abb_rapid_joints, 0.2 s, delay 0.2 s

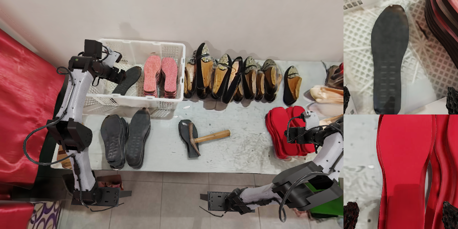R joints -50 104 90 -61 -19 -54, 296 -578 141, 40 2 -92, 9 -100 2, 83. L joints -2 131 135 -65 12 17, 546 253 178, 45 -23 -86, -40 -91 3, 92. Camera 39 -24 916, 38 0 -92, 4 -100 1
T_ROB_R: MoveAbsJ [-50.0,103.8,90.3,-61.5,-18.6,-53.8], vmax, fine, tool0;
T_ROB_R: g_MoveTo 82.5;
T_ROB_L: MoveAbsJ [-2.4,130.9,134.7,-65.2,12.3,17.5], vmax, fine, tool0;
T_ROB_L: g_MoveTo 92.5;

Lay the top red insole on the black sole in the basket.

T_ROB_R: MoveAbsJ [-50.6,106.5,88.8,-58.6,-21.0,-55.1], vmax, fine, tool0;
T_ROB_R: g_MoveTo 81.3;
T_ROB_L: MoveAbsJ [-1.6,124.9,132.1,-67.5,10.8,17.5], vmax, fine, tool0;
T_ROB_L: g_MoveTo 93.8;
